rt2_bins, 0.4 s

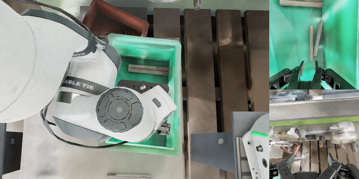R 346 -493 467, 49 2 -87, -4 -100 -4, 89. L 28 -78 65, -4 -21 -98, -14 -97 22, 34. Camera 1 -7 809, 18 -5 -98, 0 -100 5

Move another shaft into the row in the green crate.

0 128 128 128 128 128 128 0 127 128 124 128 128 128 158
